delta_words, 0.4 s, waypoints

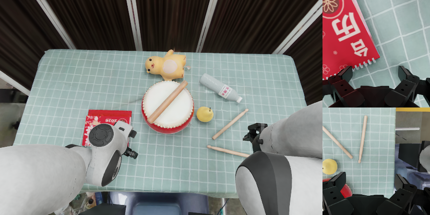R 254 538 57, 1 100 -3, -10 -3 -99, 85. L -168 828 107, 0 100 0, 91 0 -42, 85. Camera 844, 0 93 36, 100 0 0

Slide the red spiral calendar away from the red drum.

L right 90 near 40 tipaway 0 open 1
